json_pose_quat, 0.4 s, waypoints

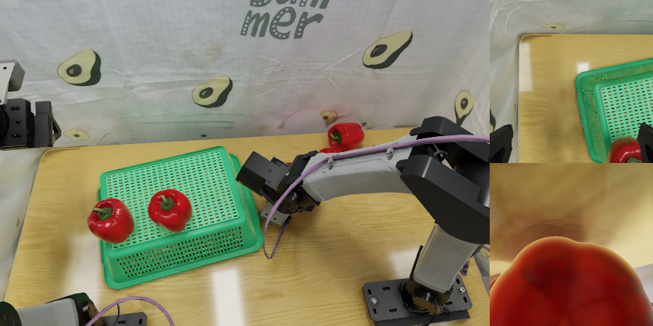R 278 -120 45, 60 -26 -76, 55 82 15, 73. L 276 345 299, 45 -4 -89, -4 -100 2, 89. Camera -103 38 773, 51 -6 -86, -12 -99 0
{"right": {"position": [0.278, -0.120, 0.045], "rotation": [0.346, 0.295, 0.890, -0.030], "gripper": 0.073}, "left": {"position": [0.276, 0.345, 0.299], "rotation": [0.015, 0.973, -0.015, 0.229], "gripper": 0.089}}

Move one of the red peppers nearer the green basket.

{"right": {"position": [0.278, -0.116, 0.042], "rotation": [0.348, 0.293, 0.890, -0.025], "gripper": 0.069}, "left": {"gripper": 0.090}}
